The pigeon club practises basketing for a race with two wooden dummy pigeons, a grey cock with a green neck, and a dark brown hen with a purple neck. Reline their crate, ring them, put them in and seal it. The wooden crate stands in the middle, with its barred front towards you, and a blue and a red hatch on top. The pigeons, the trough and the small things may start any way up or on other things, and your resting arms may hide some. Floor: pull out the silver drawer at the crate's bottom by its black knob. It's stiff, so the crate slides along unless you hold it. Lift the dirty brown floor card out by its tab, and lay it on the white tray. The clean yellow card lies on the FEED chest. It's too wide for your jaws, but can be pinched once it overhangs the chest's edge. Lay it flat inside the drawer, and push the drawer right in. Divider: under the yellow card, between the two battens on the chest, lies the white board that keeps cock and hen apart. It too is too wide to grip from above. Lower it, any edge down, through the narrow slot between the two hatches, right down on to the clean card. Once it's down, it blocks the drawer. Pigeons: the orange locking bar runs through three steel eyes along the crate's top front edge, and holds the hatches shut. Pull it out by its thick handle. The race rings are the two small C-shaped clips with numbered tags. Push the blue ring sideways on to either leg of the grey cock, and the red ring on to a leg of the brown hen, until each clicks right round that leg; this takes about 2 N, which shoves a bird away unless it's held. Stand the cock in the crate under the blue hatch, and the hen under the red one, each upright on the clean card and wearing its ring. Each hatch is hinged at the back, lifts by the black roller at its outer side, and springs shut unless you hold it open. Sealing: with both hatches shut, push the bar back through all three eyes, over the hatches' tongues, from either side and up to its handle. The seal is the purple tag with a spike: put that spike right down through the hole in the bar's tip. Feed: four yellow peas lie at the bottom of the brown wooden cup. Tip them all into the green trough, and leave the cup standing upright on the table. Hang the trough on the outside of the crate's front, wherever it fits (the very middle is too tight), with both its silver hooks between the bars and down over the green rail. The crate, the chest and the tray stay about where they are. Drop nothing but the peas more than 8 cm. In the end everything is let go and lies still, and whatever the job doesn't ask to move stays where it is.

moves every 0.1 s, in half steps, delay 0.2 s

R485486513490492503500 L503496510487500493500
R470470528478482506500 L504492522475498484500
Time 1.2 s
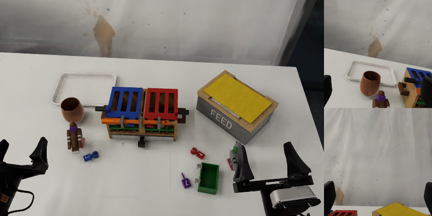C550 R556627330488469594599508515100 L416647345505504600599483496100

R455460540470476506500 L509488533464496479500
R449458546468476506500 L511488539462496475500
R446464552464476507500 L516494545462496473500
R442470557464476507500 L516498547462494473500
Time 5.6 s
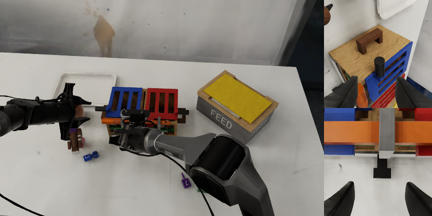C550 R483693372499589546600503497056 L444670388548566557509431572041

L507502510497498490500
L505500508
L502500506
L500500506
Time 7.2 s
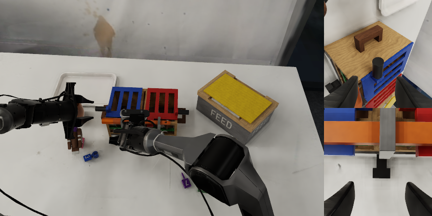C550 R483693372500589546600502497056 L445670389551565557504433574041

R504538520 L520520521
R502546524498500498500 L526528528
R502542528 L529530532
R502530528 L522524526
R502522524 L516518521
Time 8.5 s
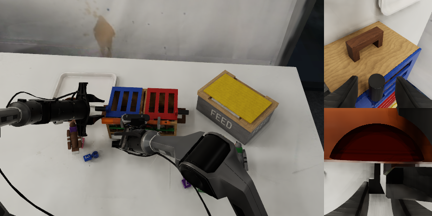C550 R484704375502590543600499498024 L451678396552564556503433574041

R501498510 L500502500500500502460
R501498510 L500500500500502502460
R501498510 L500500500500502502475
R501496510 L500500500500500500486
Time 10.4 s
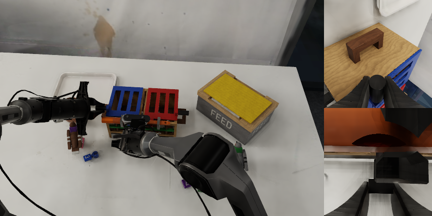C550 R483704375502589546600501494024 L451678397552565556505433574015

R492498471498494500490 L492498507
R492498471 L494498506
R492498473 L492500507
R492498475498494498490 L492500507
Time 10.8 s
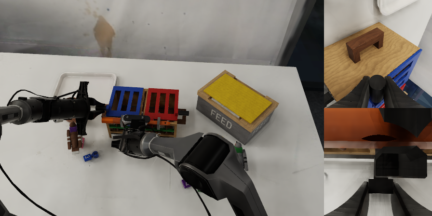C550 R483704375502589546600501494024 L451678397553565555505433574015

R492498477496494498490 L492498507
R492498477496494500490 L492498507
R492498477498494498490 L492500507
R492498477498494498490 L492500507
R492498477498494498490 L492498507
R492498477498494498490 L492498507
R492498477496494498490 L492498507
R492498477496494498490 L492500507
R492498477498494498490 L492498507
R491498461498494498490 L492498507
R489498443498494498490 L492500507
R490500429496494498490 L492498507
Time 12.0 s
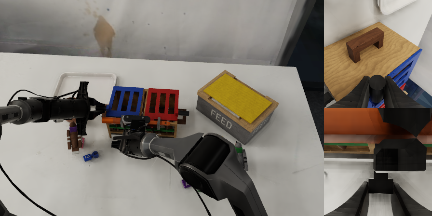C550 R483704375502589546600501494024 L452678397553565555506433574015

R488500423496494498490 L492498507
R490500423498494498490 L492498507
R490500423498494498490 L492498507
R490500423498494498490 L492498507
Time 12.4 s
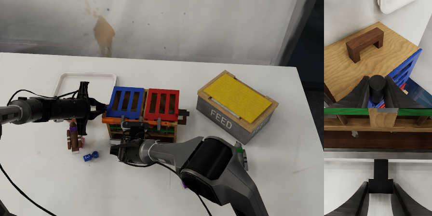C550 R483704367502589546600501494024 L452678397553565554506433574015

R490500425496494498490 L493498509
R492500424496494498490 L493498509
R492500422498494498490 L492498507
R492500422498494498490 L492498507
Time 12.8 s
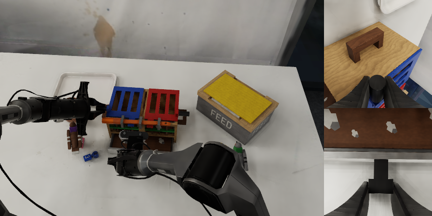C550 R482704358502589546600501494024 L452678397553565554506433574015

R492500422498494498490 L492500507
R492500424498494498490 L492498507
R494498424496494498490 L492498507
R495498440496492498490 L493498509
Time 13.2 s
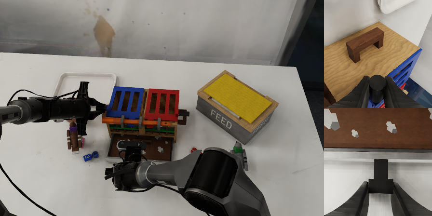C550 R481704350502589546600501494024 L452678397553565554506433574015

R496500444498492498490 L492498507
R496500444498492498490 L492498507
R496500444498494498490 L493498509
R496498454498494498490 L493498509
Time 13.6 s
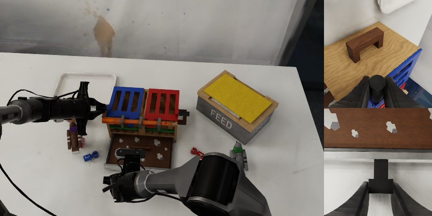C550 R481704344502589546600501494024 L452678397553565554506433574015

R497498458498494498490 L493498509
R497498458496492498490 L493498509
R499498458498492498490 L493498509
R499498456498492498490 L493498509
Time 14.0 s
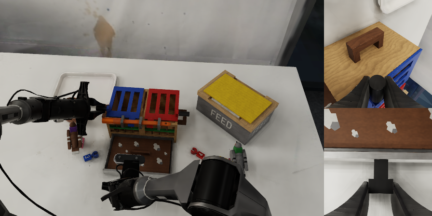C550 R481704340502589546600501494024 L452678397553565554506433574015

R496498454496494498490 L493498509
R497498458496494498490 L493498509
R497498464498492498490 L491498509
R497498466498492498490 L491498509
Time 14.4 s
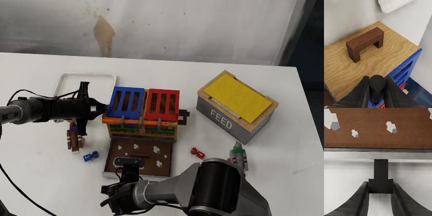C550 R481704338502589546600501493024 L452678397554565554506433574015

R497500466496492498490 L491498509502494502490
R497500468496492498490 L489498511502494502490
R497498468496492498490 L489500511502494502490
R497500468496492498490 L489500511500494502490
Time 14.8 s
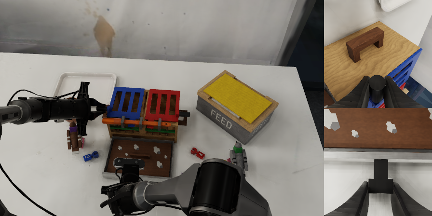C550 R481704338502589546600501493024 L452678397554565554506433574015

R497500468496492498490 L489498511500494502490
R497500468496492498490 L489498511502494502490
R497500468496492498490 L489498511502494502490
R497500468496492498490 L489498511502494502490
R497500468496492498490 L489500511502494502490
R497500468496492498490 L489500511502494502490
R497498468496492498490 L489498511502494502490
R498500476498494498490 L494500506500496502490
R499500486498496500490 L500500500500500500490
R500500494498498500490
R500500502500500500490
R500500500500500500532 L496500502500498500526
R500500500500500500532 L496500504500498500526
R500500500500500500525 L498500502500498500519
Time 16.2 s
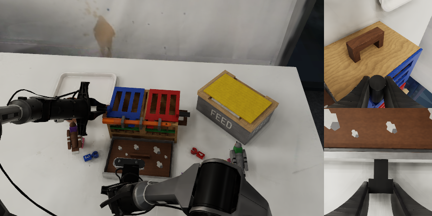C550 R481704338502589546600501493030 L452678397554565554506433574021

R502500502500500500506 L504502496
R502500504 L505504492
R502500504 L505504492
R502500504 L505504492
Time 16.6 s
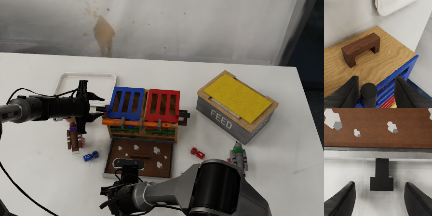C550 R480704337502589546600501494055 L451678398553565555505433574039

R503476490 L490486475
R502450476 L475468458
R520432472 L482462443501510508540
R538426477502500498500 L499466436501520516540
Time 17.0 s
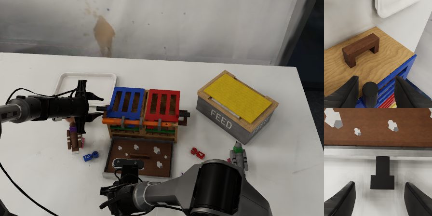C550 R480701336501589546600502494055 L448676398552565556503433574039

R539448489 L512480445501520514540
R556460498504498496500 L522492450501522516526
R570464503506496496500 L532500453502524520513
R581458508508496495500 L538502453502528522500
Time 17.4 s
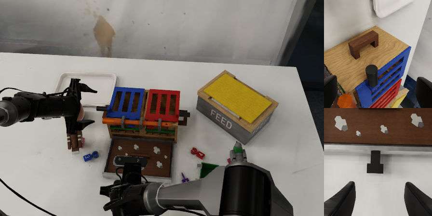C550 R484690332499588547600503495055 L446671392550567554513432572097

R583454514510496495500 L535500457504526524500
R586454517510496495500 L533498461506526526500
R586454517510496495500 L531494465508526525500
R585454515510494495500 L532494467508524525500
